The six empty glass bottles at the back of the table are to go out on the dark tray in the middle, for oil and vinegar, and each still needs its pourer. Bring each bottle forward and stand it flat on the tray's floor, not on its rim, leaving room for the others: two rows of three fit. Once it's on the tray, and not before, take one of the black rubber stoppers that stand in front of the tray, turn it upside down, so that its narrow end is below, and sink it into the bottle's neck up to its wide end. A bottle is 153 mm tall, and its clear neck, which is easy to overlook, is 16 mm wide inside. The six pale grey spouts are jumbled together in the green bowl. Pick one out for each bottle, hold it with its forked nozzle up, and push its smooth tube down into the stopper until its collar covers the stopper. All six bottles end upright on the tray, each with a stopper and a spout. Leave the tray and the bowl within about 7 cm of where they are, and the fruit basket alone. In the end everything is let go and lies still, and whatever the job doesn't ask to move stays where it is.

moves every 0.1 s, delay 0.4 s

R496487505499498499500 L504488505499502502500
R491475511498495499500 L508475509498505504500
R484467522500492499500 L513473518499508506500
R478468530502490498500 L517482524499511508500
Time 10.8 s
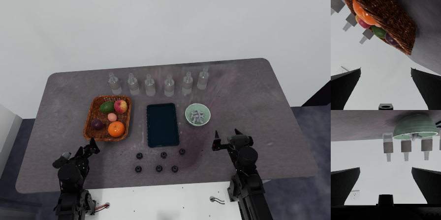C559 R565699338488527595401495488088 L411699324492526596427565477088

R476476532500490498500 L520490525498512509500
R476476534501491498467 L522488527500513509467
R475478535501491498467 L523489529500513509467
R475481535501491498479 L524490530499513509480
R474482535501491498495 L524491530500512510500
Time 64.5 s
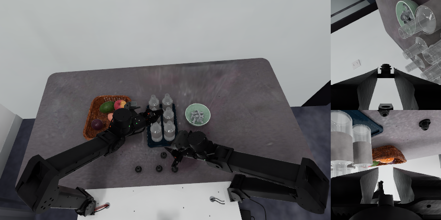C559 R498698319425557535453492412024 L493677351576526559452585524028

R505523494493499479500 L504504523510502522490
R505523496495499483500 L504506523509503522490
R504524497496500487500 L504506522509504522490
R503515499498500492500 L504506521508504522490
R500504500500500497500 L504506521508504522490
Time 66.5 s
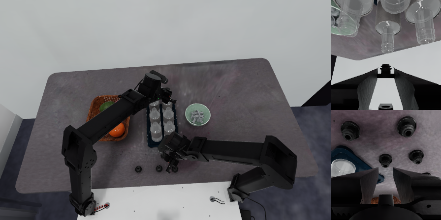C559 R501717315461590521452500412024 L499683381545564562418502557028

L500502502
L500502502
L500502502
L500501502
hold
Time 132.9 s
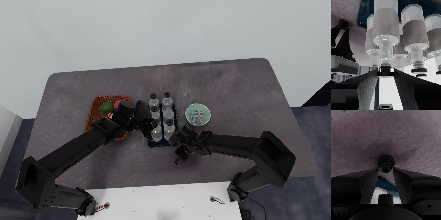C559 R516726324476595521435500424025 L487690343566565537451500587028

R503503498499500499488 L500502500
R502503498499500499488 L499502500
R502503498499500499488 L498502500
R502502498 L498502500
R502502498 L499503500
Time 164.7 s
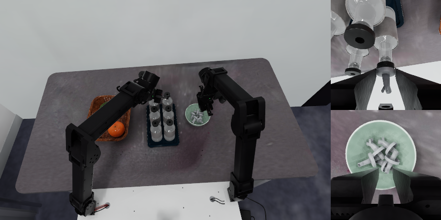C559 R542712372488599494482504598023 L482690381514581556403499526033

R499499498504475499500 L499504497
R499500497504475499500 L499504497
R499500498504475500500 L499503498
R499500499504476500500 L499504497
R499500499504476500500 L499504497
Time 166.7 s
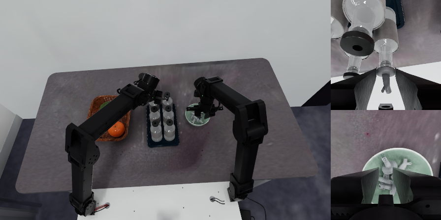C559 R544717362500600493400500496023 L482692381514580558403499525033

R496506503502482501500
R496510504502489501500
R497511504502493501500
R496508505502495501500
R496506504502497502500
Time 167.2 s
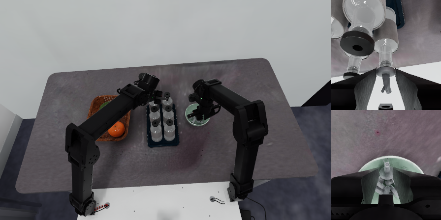C559 R544719360503600494408501462023 L482692381514580558403499525033

R496507504502498502500
R496508504502499502500
R496508504
R496505504
R496502504
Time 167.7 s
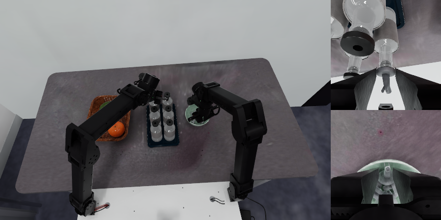C559 R544723360504600495411501455023 L482692381514580558403499525033

R496500503
R496500503501499502477
R497500503501499502477
R497500503501499502490
R497500502501499501491
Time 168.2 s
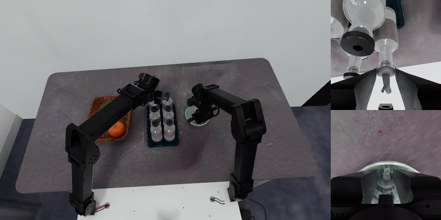C559 R544725361504600495411501455023 L482692381514580558403499525033

R498500501501500501491
R499500501500500500491
hold
hold
hold
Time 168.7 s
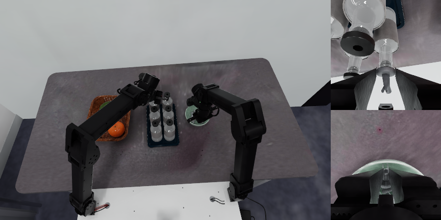C559 R544725361503600496411501454009 L482692381514580558403499525033

hold
R499487500 L499500500500499499514
R499474500 L499500500500499499514
R500460500500501501491 L497487492501502498512
R501453499500502502491 L497462489505504495500
R500466498500507504491 L494452482509508490500
R499481498500512505491 L490462476509511489500
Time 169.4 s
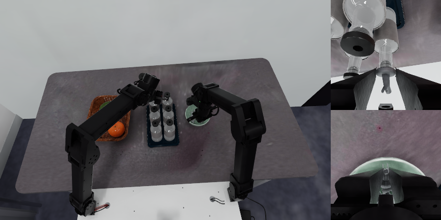C559 R543723362503600496411501454009 L482694380514582556403499525039

R499491499499513505491 L492473479509511489500
R497490501500514506491 L492473480511511489505
R495489503501515506491 L491471477512511489505
R495489503501514506491 L491470478512511489500
R494489503500515507491 L490471478514511489500
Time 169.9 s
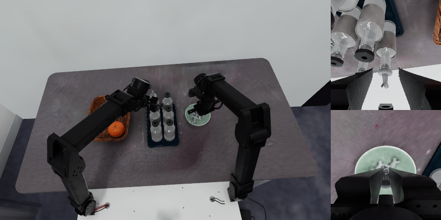C559 R542709362497600497408496461009 L477687369524580554406505534045

R494489504500515508491 L489473475515512489500
R494490504500514507491 L490473476515511490500
R494490505500514507491 L490471476516511490500
R493489506500515508491 L488472474517511491500
R494489506500515508491 L489473475516510491500
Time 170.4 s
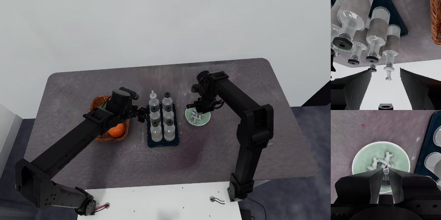C559 R539705363487599498403486481009 L470682355542570557414512549050

R493490506500514508491 L489473474517510492500
R493490507500515508491 L488473472519510493500
R493490507499514507491 L488473474519509493500
R492489507498516509491 L489473475518508494500
R490488508497517511491 L488474474518507495500
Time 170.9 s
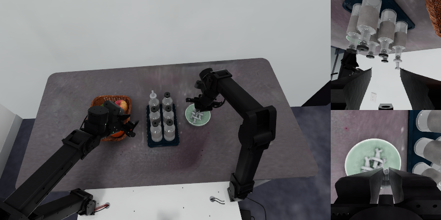C559 R535702364475597499403475502009 L464678341558556560423512563050

R488487509497519512491 L493478483514505496500
R487486509496519513491 L499484493509503498500
R487485509495519513491 L501487499506501499500
R488486509494518513491 L501486500506501499500
R487486509493517513491 L501486500506501498500
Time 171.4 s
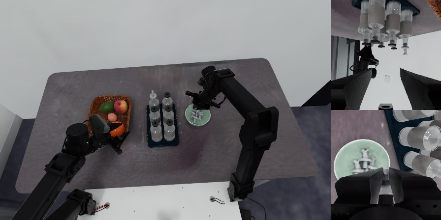C559 R531698366462592502411462525009 L458672328567539563431504572050

R487486510493517514491 L501485501507501498500
R487486510492517514491 L501487501506500498500
R487487509491516514491 L500492500503500499500
R486487508490515514491 L500496500
R486488509489514515491
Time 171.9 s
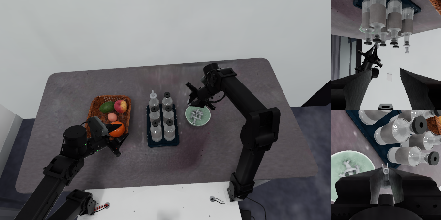C559 R524693369445583505430451551009 L458671327568538562432502573050

R486488509488513515491
R487488509487513515491
R486487509487512515491
R486486510486511515491
R485487510485509515491
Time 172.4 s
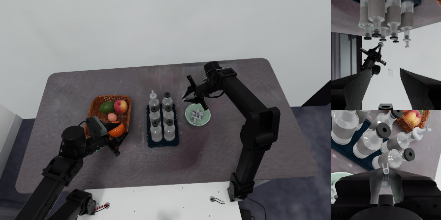C559 R516687372429570507455448573009 L458669327569535564432500574050

R485486509485508515491
R484485509484507514491
R483485509484506514491
R483485508483504514491
R484486508483503514491
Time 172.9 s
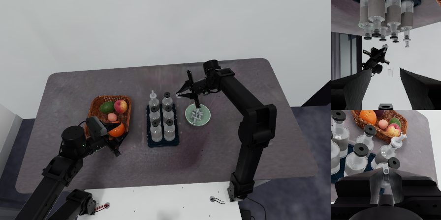C559 R509682375416554505479460589009 L458669327569534564432500574050

R490490505488501509491
R491492505489500508491
R491492505489500507491
R490493504489500507491
R493494503493500505491
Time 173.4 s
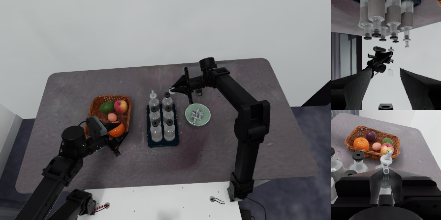C559 R502676379407538499491481598009 L458669327569534564432500574050

R495498502495500504491
R497503502496500503491
R497506501496500503491
R497508501496499502491
R498506501497499502491
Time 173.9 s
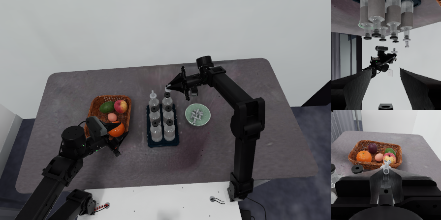C559 R498674380404529494492494600009 L458669327569534564432500573050

R499503500
hold
hold
hold
hold
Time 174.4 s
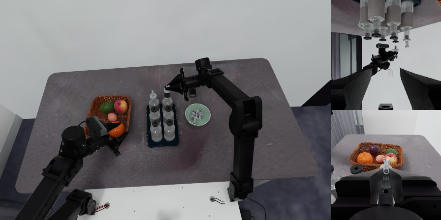C559 R497677381404526492492499600009 L458669327569534564432500573050

hold
hold
hold
R500503500502500498491
R500507500505499497491
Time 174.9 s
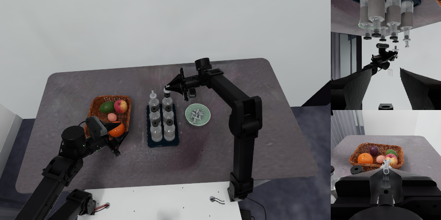C559 R497676381404525492491499600009 L458669327569534564432500573050

R500510500506499496491
R500510501506499495491
R500510501504499496491
R500510501503500498491
R500511501
R500511501
R500510502
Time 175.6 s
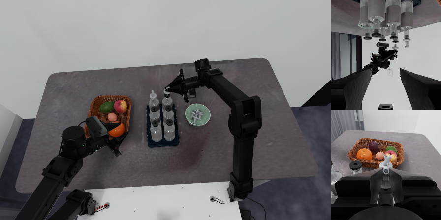C559 R497679381405529492490494599009 L458669327569534564432500573050

R500510502
R500510501
R500510501
R500511502
R500509502
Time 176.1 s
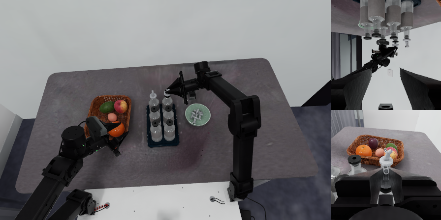C559 R497683381405529492490493599009 L458669327569534564432500573050

R501508502
R501508502
R501508502
R501508502
R501508501
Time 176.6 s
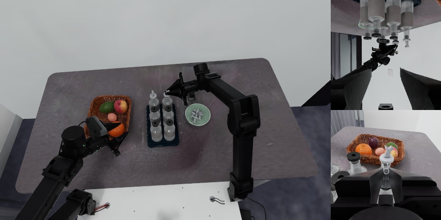C559 R497685381404528492489492599009 L458669327569534564432500573050

R501507501
R501506501
R501506501
R501506501
R501505501
R501505502
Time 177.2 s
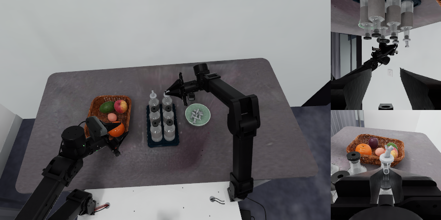C559 R497686381404528492489491599009 L458669327569534564432500573050

R501504502
R501504501
R501504501
R501504502
R501503501
R501503501
R501503501
R501503501
R501503501
R501502501
R500502501
R500502501
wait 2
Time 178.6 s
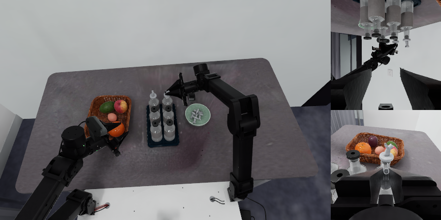C559 R497686381405529492489491599009 L458669327569534564432500573050

R501502501
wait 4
R500502501499500499514
R500501501500500499514
R500500500500500500511
R500497499
R500497499
R500497498
R500497498
R511492499501501499500
R522486499504503496500
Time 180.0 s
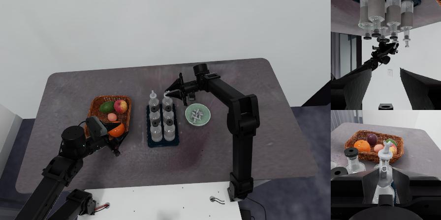C559 R497687381405531493490491599021 L458669327569534564432500573050

R528492498510503491500
R526499496515500489500
R523505493516496487500
R523511494516494484500
R524517494515493482500
R524523495515492480500
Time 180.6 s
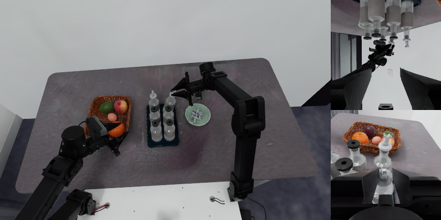C559 R505686381408540499493486599022 L458669327569534564432500573050

R525528496514490478500
R526532497513489476500
R527535497511487475522
R523528495510485480522
R511502496511482492513
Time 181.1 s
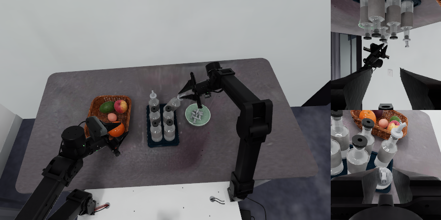C559 R514688377416554500479467592022 L458669327569534564432500573050

R509497499511481495500
R508500498509480496500
R508501497507480496500
R507501499506480497500
R506500499506481498500
